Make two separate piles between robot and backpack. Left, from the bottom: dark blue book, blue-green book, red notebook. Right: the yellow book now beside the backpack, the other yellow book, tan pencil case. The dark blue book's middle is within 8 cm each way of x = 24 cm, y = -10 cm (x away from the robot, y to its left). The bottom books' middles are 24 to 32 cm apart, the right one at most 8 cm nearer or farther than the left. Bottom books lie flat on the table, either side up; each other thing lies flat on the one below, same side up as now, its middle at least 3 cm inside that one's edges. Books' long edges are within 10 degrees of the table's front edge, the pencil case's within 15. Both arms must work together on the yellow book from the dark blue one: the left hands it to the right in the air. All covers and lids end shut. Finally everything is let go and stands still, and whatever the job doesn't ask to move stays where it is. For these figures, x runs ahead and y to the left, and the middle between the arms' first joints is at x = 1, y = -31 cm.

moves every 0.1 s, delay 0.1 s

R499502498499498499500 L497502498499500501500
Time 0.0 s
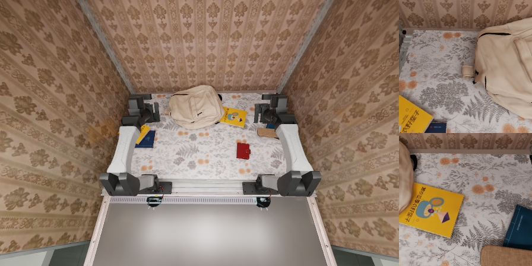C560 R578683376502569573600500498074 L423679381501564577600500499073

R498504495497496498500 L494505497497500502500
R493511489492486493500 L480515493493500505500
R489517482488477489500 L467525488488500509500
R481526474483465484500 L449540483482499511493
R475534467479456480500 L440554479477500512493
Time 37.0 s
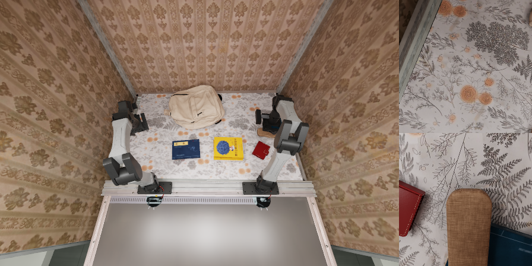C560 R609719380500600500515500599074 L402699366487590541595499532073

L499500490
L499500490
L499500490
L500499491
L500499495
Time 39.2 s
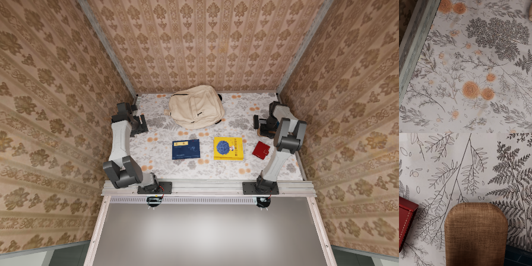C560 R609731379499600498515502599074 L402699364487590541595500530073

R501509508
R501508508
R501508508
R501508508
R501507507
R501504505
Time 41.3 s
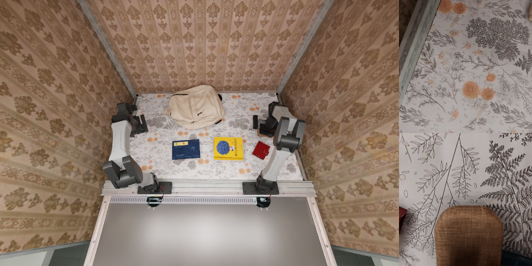C560 R608733380499600498516502599055 L402699364487590541595500530073

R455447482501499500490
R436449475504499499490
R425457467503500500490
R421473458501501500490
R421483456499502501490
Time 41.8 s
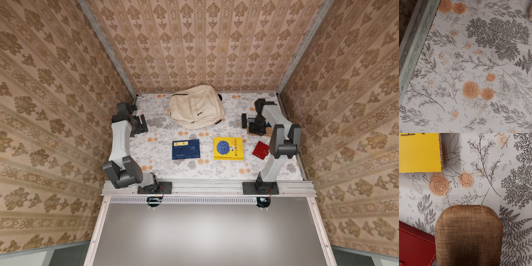C560 R585720376499600501509499600049 L402699364487590541595500530073

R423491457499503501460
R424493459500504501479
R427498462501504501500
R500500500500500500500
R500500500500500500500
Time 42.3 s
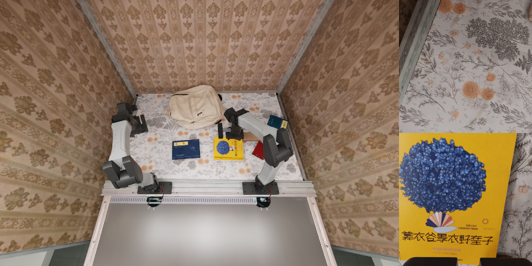C560 R550720362500600498500502600000 L402699364487590541595500530073

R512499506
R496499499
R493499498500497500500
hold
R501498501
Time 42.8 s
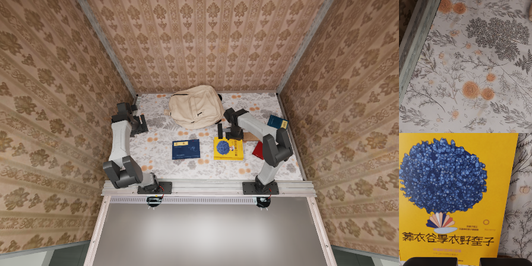C560 R552720362501600498502502600000 L402699364487590541595500530073

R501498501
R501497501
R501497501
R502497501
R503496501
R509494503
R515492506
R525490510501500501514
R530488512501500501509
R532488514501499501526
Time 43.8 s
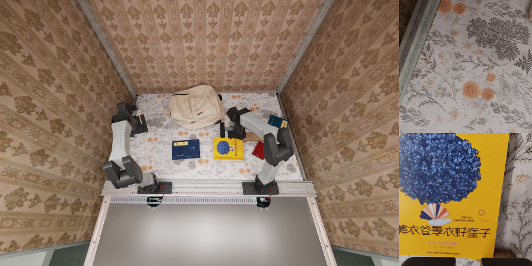C560 R557721364501600498505502600008 L402699364487590541595500530073

R532487514502498501512
R532489513502497501529
R532490512501497500513
R531491513501497500527
R531493515502498501515
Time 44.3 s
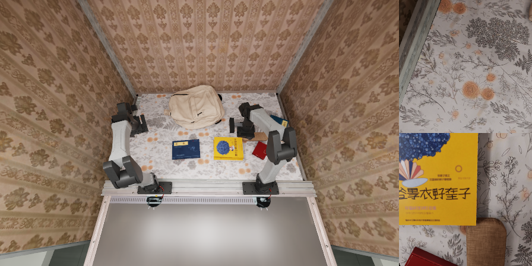C560 R571719370500600500508500600049 L402699364487590541595500530073

R527498512500498500522
R524502509499498500510
R514504507499497500507
R509503505499497500500
R504501504500497500500
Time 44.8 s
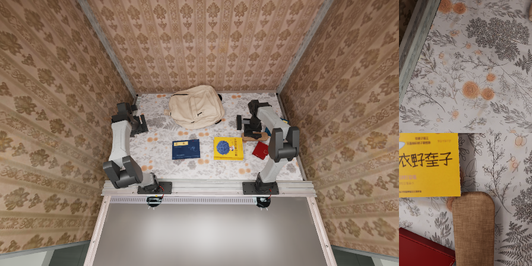C560 R580719373500600500510500600074 L402699364487590541595500530073

R503500504
R502500504
R502500503
R502500503
R502500503
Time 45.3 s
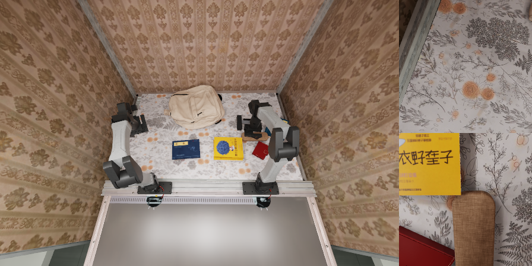C560 R581719373500600500509500600073 L402699364487590541595500530073

R502499503
R501500503
R500499503
R500499502
R500499502
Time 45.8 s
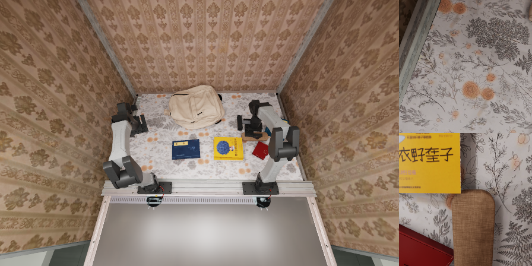C560 R581719373500600500507500600073 L402699364487590541595500530073

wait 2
R499504504501500501500
R498509508502499501500
R497519511502498501500
R497527512502497501500
R497532507
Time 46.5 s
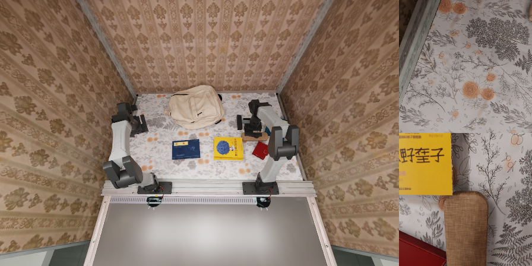C560 R581721376500600502506498600073 L402699364487590541595500530073

R497534501
R498533496
R497530496498499500500
R498526494
R498523493
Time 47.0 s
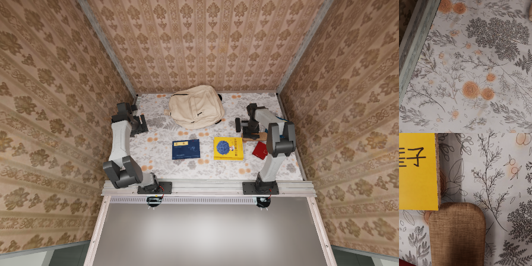C560 R581731378500600502505498600073 L402699364487590541595500530073

R498518492498499501500
R498516491497499500500
R498515491497499500500
R498515491497499501500
R498515491497499500500
R498515491497499500500
R498515491497499500500
R498515491497499501500
R498515491497499501460
